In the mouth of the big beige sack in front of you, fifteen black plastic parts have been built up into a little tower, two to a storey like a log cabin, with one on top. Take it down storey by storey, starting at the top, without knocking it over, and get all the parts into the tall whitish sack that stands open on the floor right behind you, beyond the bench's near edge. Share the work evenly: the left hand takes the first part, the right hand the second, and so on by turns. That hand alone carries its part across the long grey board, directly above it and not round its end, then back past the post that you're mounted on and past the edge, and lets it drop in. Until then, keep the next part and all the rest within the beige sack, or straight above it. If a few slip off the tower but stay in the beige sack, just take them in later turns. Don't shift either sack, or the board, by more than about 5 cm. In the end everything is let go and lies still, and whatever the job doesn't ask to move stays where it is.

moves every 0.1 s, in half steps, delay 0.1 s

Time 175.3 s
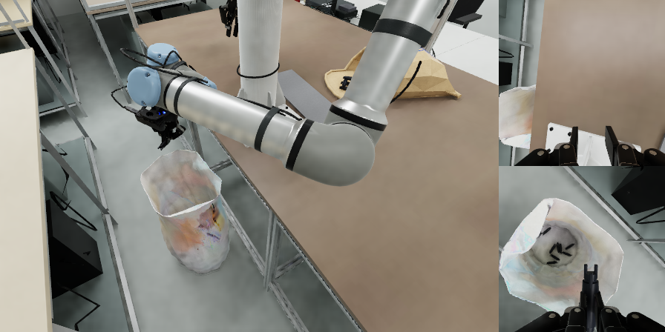C549 R425652409474597504409475533011 L480605510477597488576525560033

hold
hold
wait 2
R502500500500498500522
R502498500500498500522
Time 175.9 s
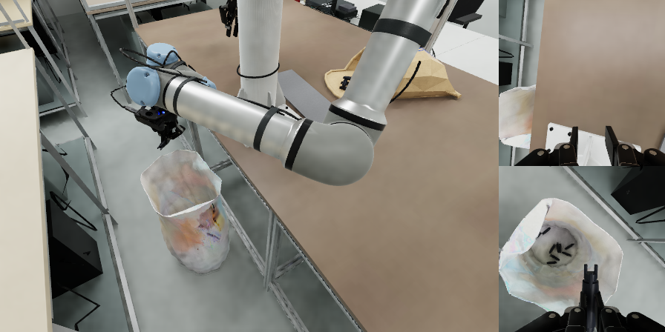C549 R424652409474597504409475534011 L480605510477597488576525560033

R502498500500498500522
R502498500500500500522
R502500500500500500519
hold
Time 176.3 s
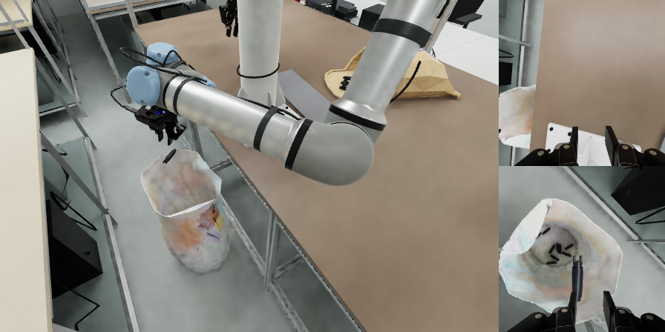C549 R424652409474597503409475533032 L480605510477597488576525560033

hold
hold
hold
hold
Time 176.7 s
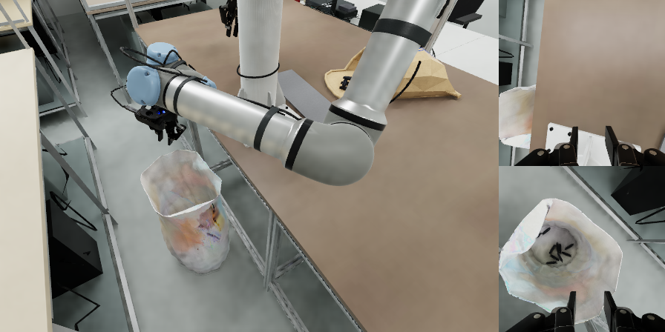C549 R425652409474597503409475533033 L480605510477597488576525560033

hold
hold
hold
R510500501
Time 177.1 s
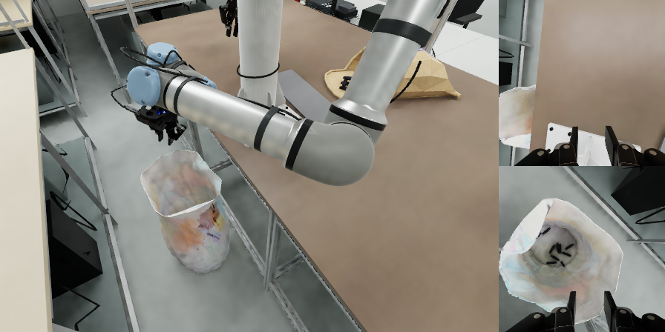C549 R425652409474597503409475533033 L480605510477597488576525560033

R540500505500494498500
R586498509500488496500
R643492514503480492500
R700484515503474488500
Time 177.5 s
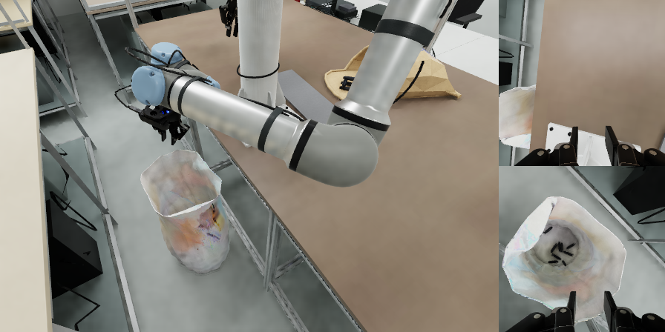C549 R429652410475597503408475532033 L480605510477597488576525560033

R752470515504468486500
R708472512503474488500
R739456508502470486500
R766438501502466486500
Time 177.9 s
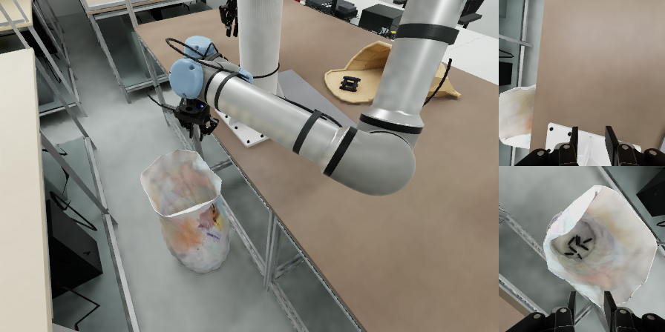C549 R454650412479598502404479521033 L480605510477597488576525560033

R716446499501472488500
R747424493501468488500
R766404487500466488500
R713418486499472490500
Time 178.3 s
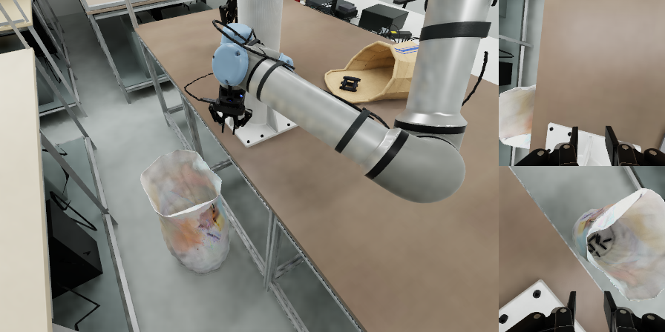C549 R483643412484599500402484509033 L480605510477597488576525560033

R732400481499470490500
R735386473500470488500
R684406479499476492500
R687396473499474492500
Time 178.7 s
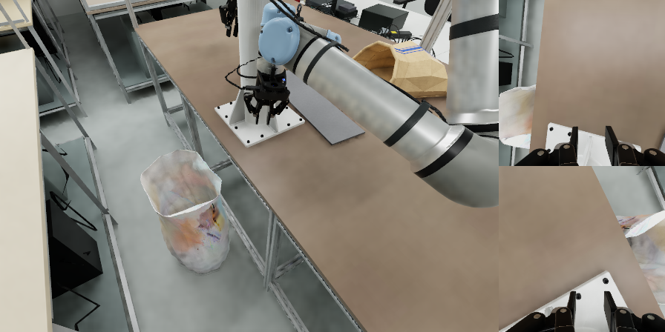C549 R511632410489599498401489496033 L480605510477597488576525560033

R673396471497476492500
R659400471497478492500
R626416475499482494500
R585442482499488496500
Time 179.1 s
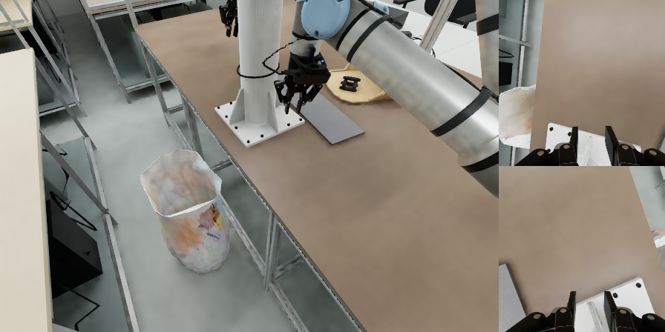C549 R532620407493600497401492487033 L480605510477597488576525560033

R550464488498492498500
R527480493
R512490498
R506496499
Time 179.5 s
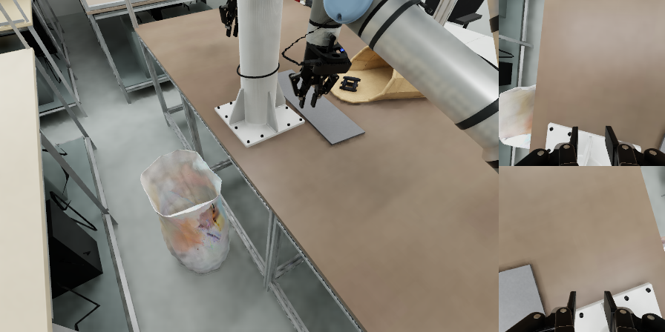C549 R540614405494600496402494483033 L480605510477597488576525560033

hold
hold
hold
L504504497
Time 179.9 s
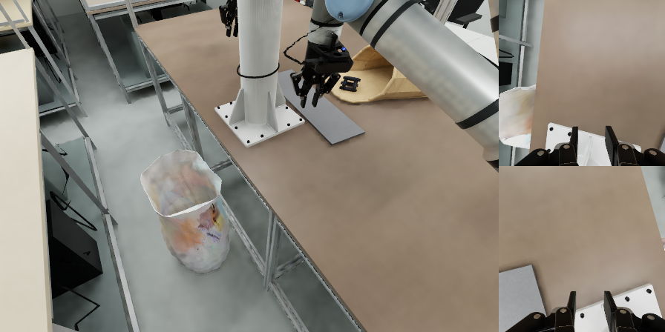C549 R541614405494600496402494482033 L480605510477597488576525560033

L515518490500496498500
L535540480502494496500
L559566465505490495500
L590592455507486495500
L622614445507482493500
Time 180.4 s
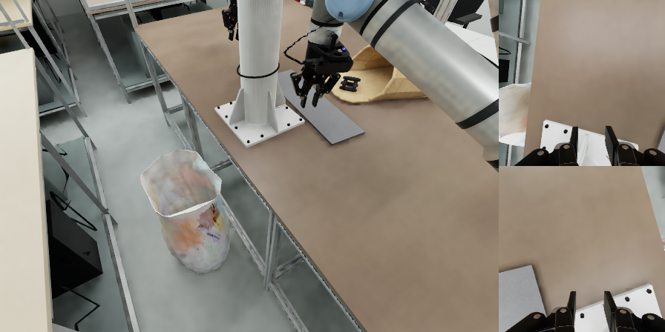C549 R541614405494600496402494482033 L484609508479597489575524562033

L657630439509478491500
L693640437509474491500
L729642440511472489500
L687606457509478491500
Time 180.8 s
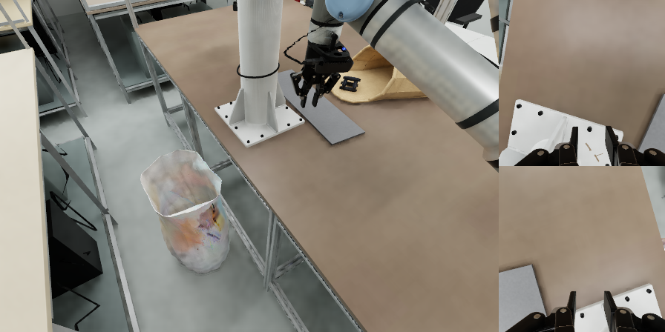C549 R541614405494600496402494482033 L501624501483598490570519569033

L712600464509476491500
L737590473509476489500
L694568482507480493500
L727562490507478491500
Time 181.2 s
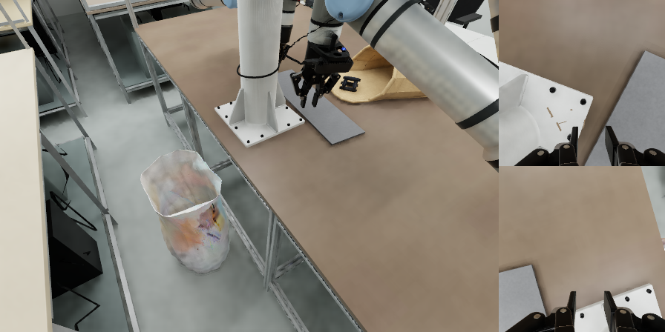C549 R541614405494600496402494482033 L526637496487599493563513576033

L752552501507476491500
L705538503507480493500
L730528515507480491500
L745514525507478491500
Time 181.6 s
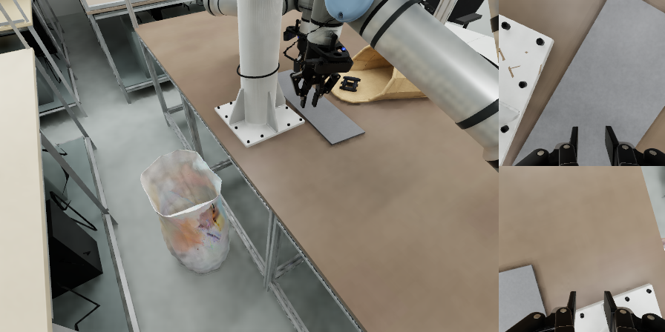C549 R541614405494600496402494482033 L553644495491600495556509582033

L764502535507476489500
L712496532505482491500
L707484538505482491500
L694476542505482493500
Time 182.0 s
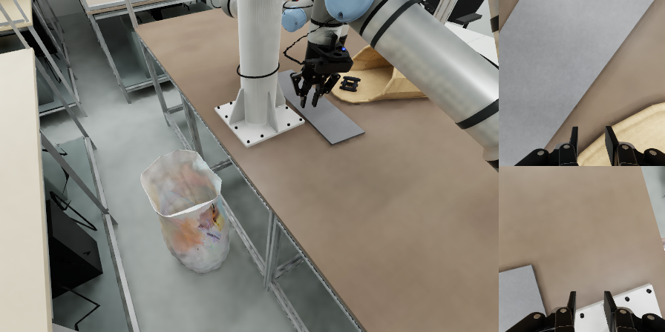C549 R541614405494600496402494482033 L581646499496600498549504587033

L684470545505484493500
L662468542505486495500
L625472534503488494500
L582480522502492496500
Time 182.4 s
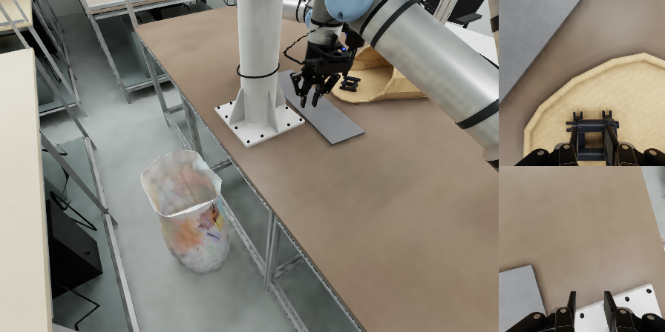C549 R541614405494600496402494482033 L603643504499600500543501590033

L549486514
L525492507
L514496504
L506498501
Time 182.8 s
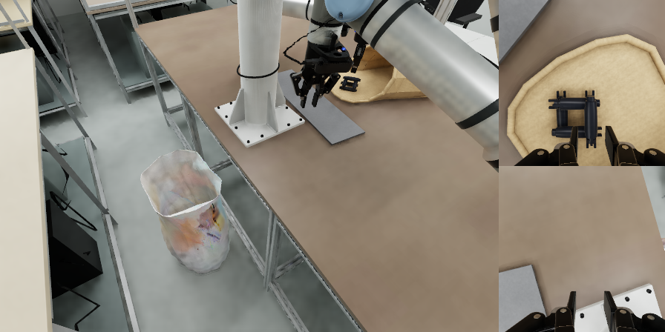C549 R541614405494600496402494482033 L610641506500600500541500591033

L504498500
hold
hold
hold
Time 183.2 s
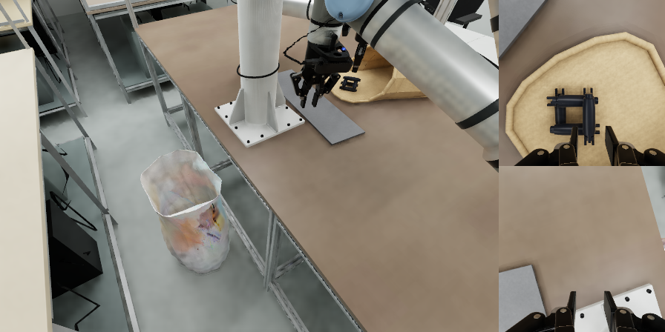C549 R541614405494600496402494482033 L611641506500600500540500592033

hold
L498512500
L498524500
L498536500500498500500
L496546500
L494542499
L494544501
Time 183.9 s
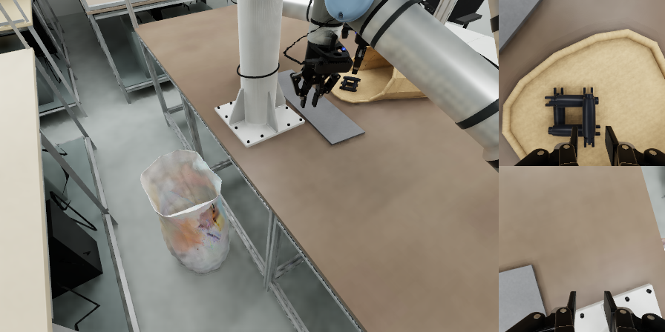C549 R541614405494600496402494482033 L612644506500600500540500592033

L494546501
L494544501
L494542499
L494534499
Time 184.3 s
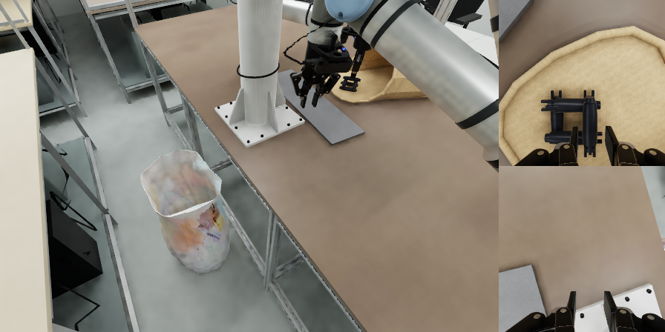C549 R541614405494600496402494482033 L611648506500600500539500592033

L496526500
L496518500500500502495
L496514501500500502495
L496510500500500500467
